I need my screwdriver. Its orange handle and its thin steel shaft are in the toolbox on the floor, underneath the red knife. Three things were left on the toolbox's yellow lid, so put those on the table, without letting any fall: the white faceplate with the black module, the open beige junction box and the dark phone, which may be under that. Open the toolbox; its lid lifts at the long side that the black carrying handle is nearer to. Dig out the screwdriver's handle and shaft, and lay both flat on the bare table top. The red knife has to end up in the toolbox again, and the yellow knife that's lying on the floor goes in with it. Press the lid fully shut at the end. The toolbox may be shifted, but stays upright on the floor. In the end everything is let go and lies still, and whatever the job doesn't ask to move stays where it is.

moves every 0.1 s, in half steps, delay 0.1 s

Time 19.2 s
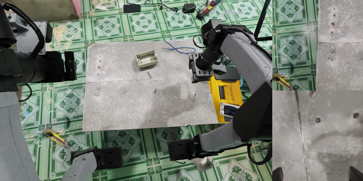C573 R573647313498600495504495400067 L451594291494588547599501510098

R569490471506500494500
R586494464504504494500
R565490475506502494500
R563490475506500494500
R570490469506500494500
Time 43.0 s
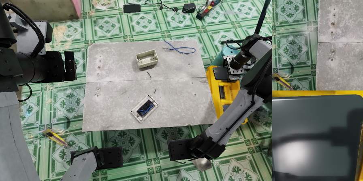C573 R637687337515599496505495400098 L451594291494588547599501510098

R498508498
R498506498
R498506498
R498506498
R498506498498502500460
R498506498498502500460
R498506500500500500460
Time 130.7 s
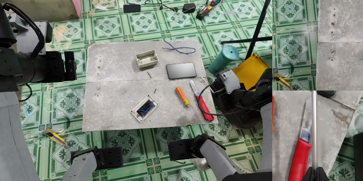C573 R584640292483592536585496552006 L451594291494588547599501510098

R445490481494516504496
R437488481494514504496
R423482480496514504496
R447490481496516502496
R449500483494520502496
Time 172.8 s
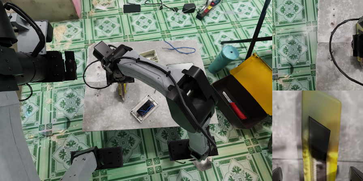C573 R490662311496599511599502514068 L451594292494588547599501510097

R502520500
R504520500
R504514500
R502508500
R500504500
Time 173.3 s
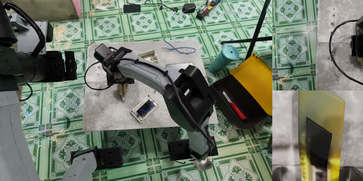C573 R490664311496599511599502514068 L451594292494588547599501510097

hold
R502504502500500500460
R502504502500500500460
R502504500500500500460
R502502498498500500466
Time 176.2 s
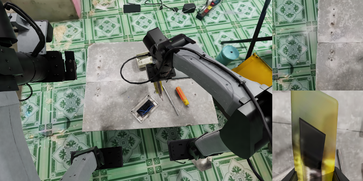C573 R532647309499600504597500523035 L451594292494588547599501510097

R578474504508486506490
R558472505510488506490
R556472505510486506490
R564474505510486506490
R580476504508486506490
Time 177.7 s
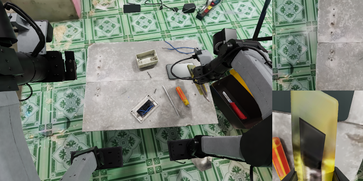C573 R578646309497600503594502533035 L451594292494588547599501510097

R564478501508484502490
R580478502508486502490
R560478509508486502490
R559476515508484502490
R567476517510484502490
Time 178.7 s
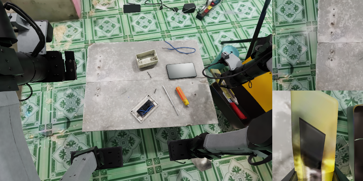C573 R605646307496600501592504540035 L451594292494588547599501510097

R567478515508486498490
R565482515508486498490
R573484514508486498490
R592486512508488498490
R570486511508488498490
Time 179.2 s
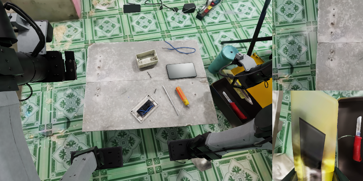C573 R621647307495600500590504543035 L451594292494588547599501510097

R566496511508486498490
R572504512508486498490
R586512510508488498490
R568506511508490496490
R559514513510490496490
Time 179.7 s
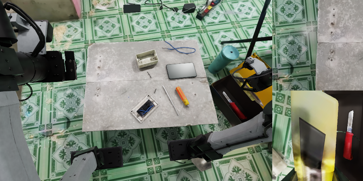C573 R633653305493600498588507547035 L451594292494588547599501510097

R561524517510490494490
R569538513508492494490
R554528511508492496490
R546532510508494496490
R545538514508494494490
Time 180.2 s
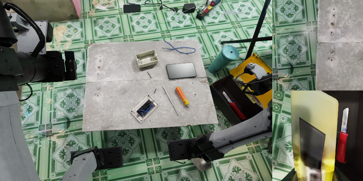C573 R642663306494600499587506550035 L451594292494588547599501510097

R546556510506496496490
R534544506504496498490
R528546503504496498490
R526552505506496498490
R524570501
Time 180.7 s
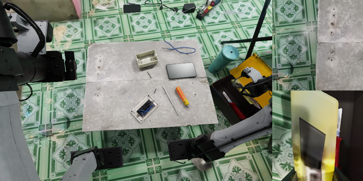C573 R648675308497600502586502551035 L451594292494588547599501510097

R512558493
R508560492
R514562499
R516576499
R506560494
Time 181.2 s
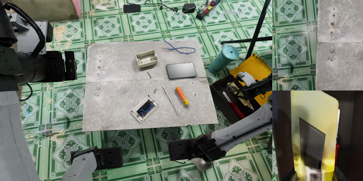C573 R650693307496600501586503551035 L451594292494588547599501510097

R506560494
R514556501
R516560501
R516552499
R520530505
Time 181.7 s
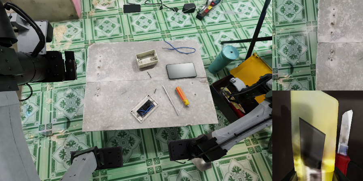C573 R650706305493600499586506551035 L451594292494588547599501510097

R525516511506500496490
R529512515508500494490
R529512515508498494490
R527510513506498496490
R527506513506498496490
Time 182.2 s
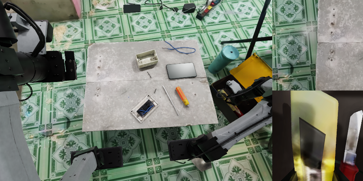C573 R650712305493600499586507551035 L451594292494588547599501510097

R529504515508500494490
R529504515508500494490
R527504513506500496490
R525500513506500496490
R525494513506500496490
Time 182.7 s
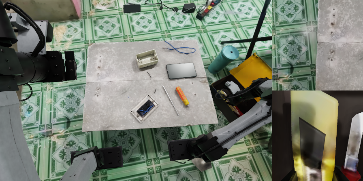C573 R650715305493600499586507551035 L451594292494588547599501510097

R527490513508500494490
R527490513508500494490
R525490513506500496490
R521490511506498496490
R523490513506498496490
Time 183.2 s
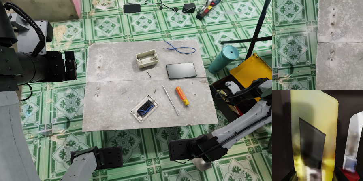C573 R652715306494600500586505551035 L451594292494588547599501510097

R521488511506498496490
R521488511506500496490
R523488513506500496490
R521490511506500496490
R523490513506500496490
R521488511506500496490
R521488511506500496490
R521490511506500496490
R521490511506500496490
R521490511506500496490
R521488511506500498490
R521488511506500496490
R523490513506500496490
R521490511506500496490
R521488513506500496490
R521490511506500496490
R521488511506500496490
R521488511506500496490
R527490515506500496490
R535490518506500496490
R545488522506500496490
R543488520
R537488516506498496490
R527490511506498496490
R520506507
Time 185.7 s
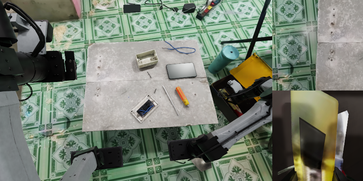C573 R655715307495600501586504551035 L451594292494588547599501510097

R516524505
R516530505
R516524505
R520516507506500498490
R524512509506500496490
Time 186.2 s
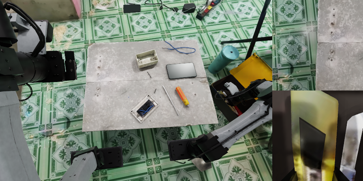C573 R653722306493600499586506551035 L451594292494588547599501510097

R525506511506500496490
R525498513506500496490
R527490515508498494490
R527488515508498494490
R525488513508500494514
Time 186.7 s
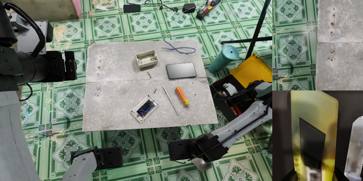C573 R653724306493600499586506551035 L451594292494588547599501510097

R523488511506500496513
R521488511506500496512
R521488511506500496500
R521488511506500496500
R521488511506500496500
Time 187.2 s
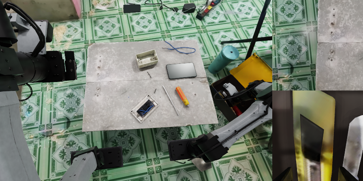C573 R654724306494600500586505551047 L451594292494588547599501510097

R515454511506500496500
R509422512506500496500
R505374514506498496500
R507336520508498494500
R511318529510500490500
R505320526510500490500
R493330520508500492500
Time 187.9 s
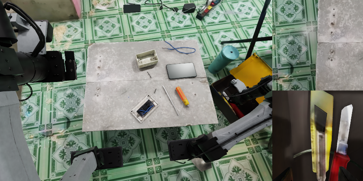C573 R653696305493600499586506551047 L451594292494588547599501510097

R487336517508500494500
R491338520508500492500
R501334522508500490500
R527330531511502485540
R550324538515502477540
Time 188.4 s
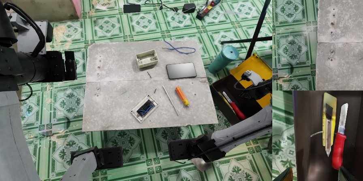C573 R649671305491600497585509552068 L451594292494588547599501510097

R544370532515502477530
R567388531513500473513
R587394528509500472506
R605412533508500468500
R603452521505500472500
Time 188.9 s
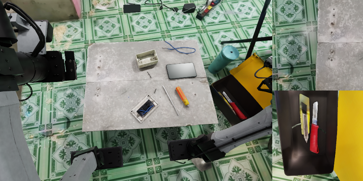C573 R663648313508599507585490551098 L451594292494588547599501510097

R594482509499500478500
R568490501497498486500
R568496505499498484500
R568502507501498482500
R566508505501498482500
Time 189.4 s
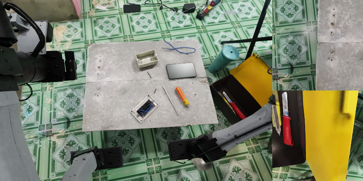C573 R677648316518598506584481551098 L451594292494588547599501510097

R558510501501498484500
R542512498501498488500
R526510497500498490500
R514512497500498494500
R502518490
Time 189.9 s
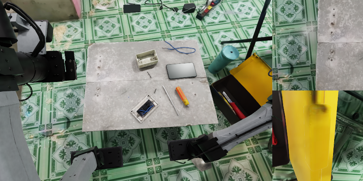C573 R684653317524597507582476551098 L451594292494588547599501510097

R504508492
R506502492
R506498492
R506498490
R506490490
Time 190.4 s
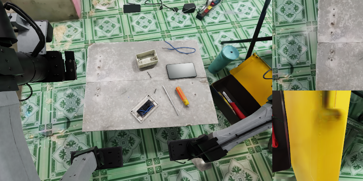C573 R684659317523597506582477552098 L451594292494588547599501510097

R506482492
R506478494502500494500
R506476494502500494500
R506472494502500494500
R508466496502500492500
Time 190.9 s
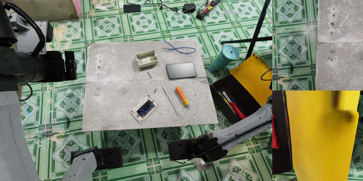C573 R683661316522597506583478552098 L451594292494588547599501510097

R508466496502500492500
R508466496502500494500
R508466496504500494500
R508464498504500492500
R508466496504500492500
R506466496504500494500
R506460496504500494500
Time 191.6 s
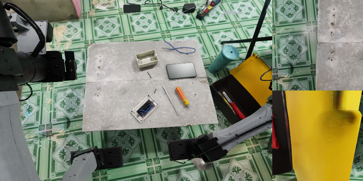C573 R684662316522597505583478552098 L451594292494588547599501510097

R508458498504500492500
R508458498504500492500
R508458496504500492500
R508458498504500492500
R508458498504500492500
R508458498504500492500
R508458498504500492500
R508458498504500492500
R508460496504500494500
R506468498
R504484498
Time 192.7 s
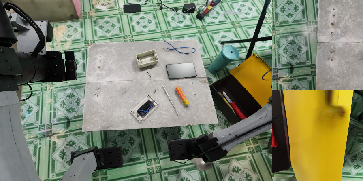C573 R684658316525597507582475552098 L451594292494588547599501510097

R502492500
R502494500
R502492500
R510514500
R518536503
R522556503
R520578501
R512600499494498508500
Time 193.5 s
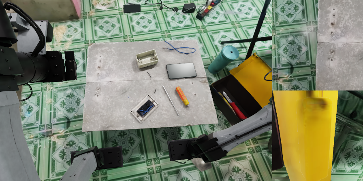C573 R689659317529595510581470551098 L451594292494588547599501510097

R504612496494498510500
R473584483494498508500
R440556467494500508500
R418520456494500508500
R400504447493500512500
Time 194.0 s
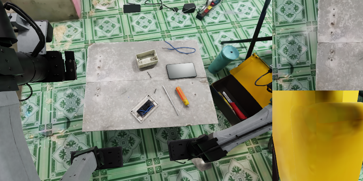C573 R685667314531594511580467551099 L451594292494588547599501510097

R424518458491500512500
R424526458491500512500
R420530456494500510500
R422532456491502512500
R418536454491502512500
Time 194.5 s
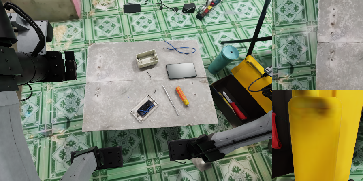C573 R673663307532594513579466551099 L451594292494588547599501510097

R414540452494502510500
R412540450491502512500
R412546450491502512500
R414554450494502510500
R418554452494502510500
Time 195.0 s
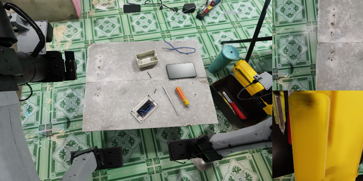C573 R660664299533593514578465552099 L451594292494588547599501510097

R418562452492504510500
R422570454494504508500
R430566457494504508500
R434570459494504510500
R444568465496502506500
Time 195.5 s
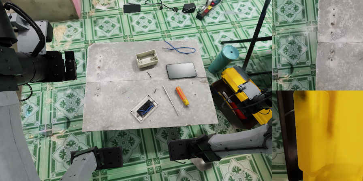C573 R646675289533594512579466551099 L451594292494588547599501510097

R455556474496502506500
R463550480496502506500
R473546489
R475548489
R475550489496502508500
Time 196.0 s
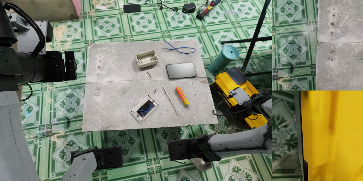C573 R643681286535593513578463550099 L451594292494588547599501510097

R475552489494502508500
R475552489494502510500
R475550489494502510500
R477548489496502510500
R477546489496502508500
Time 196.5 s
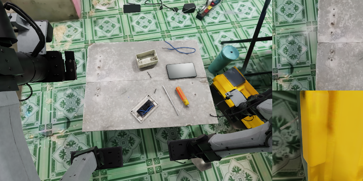C573 R642685286535593513578463550099 L451594292494588547599501510097

R478542491496500508500
R478538493496500510500
R478532493496500510500
R480530495496500510500
R480528495496500508500
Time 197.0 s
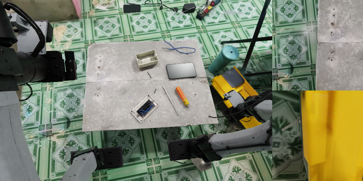C573 R641686285535593513578463550099 L451594292494588547599501510097

R480528495496500508500
R480528495496500510500
R480528495496500510500
R482528495496500510500
R482528495496500510500
R480528495496500510500
R480528495496500508500
R480528495494500508500
R480528495494500510500
R482528495496500510500
R482528495496502510500
R482528495496500510500
R482528495496500510500
R482528495496500510500
R480528495496500510500
R480528495494500510500
R484522497496500508500
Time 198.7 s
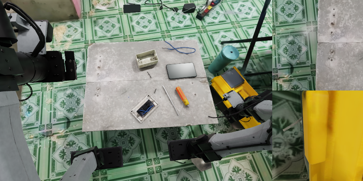C573 R641688285534593513578464551099 L451594292494588547599501510097

R488516497498502506500
R488518497498502506500
R488484499498502506500
R486452501498502506500
R488406507
R505368522506500494500
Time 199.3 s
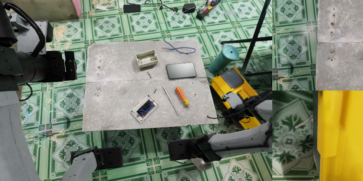C573 R635683281527596507581473552099 L451594292494588547599501510097

R518346533511500487500
R516342533511500485500
R511366527509500488500
R509388522507502488500
R511430519506502490500
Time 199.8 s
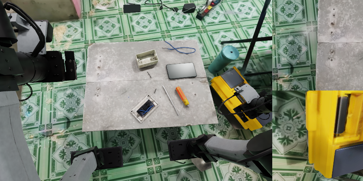C573 R635655284531595510579468553099 L451594292494588547599501510097

R511460517506502492500
R509480512504502496500
R508482510
R510482510
R509482512
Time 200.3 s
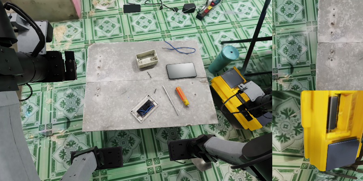C573 R635654284532594511579468553099 L451594292494588547599501510097

R509482512
R509482512
R509482512
R509482512
R509482512
R508486510
R506490506
R502496504
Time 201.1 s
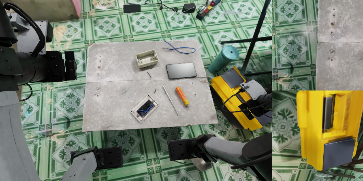C573 R636652286533594512579466552099 L451594292494588547599501510097

R502496502
R502496502
R502496502
R502496502
hold
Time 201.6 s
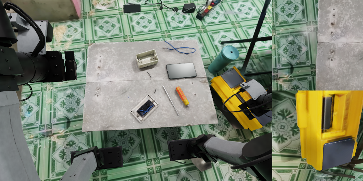C573 R636652286533594512579466551099 L451594292494588547599501510097

hold
hold
hold
hold
hold
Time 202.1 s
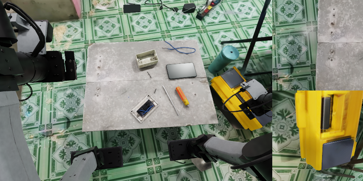C573 R636651286533594512579465551099 L451594292494588547599501510097

hold
hold
hold
hold
hold
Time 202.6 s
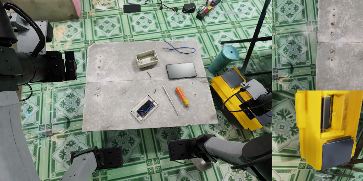C573 R636651286533594512579465551099 L451594292494588547599501510097

done
